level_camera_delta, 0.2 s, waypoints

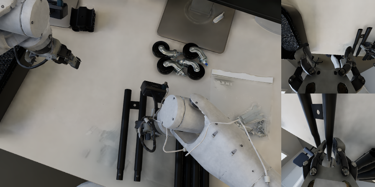R 4 849 147, -41 91 3, 91 42 -6, 21. L -225 702 311, 2 100 5, 97 -1 -23, 107. Camera 898, 0 96 30, 100 0 0

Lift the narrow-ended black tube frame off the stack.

R496509501501499500479 L505506498494495502499
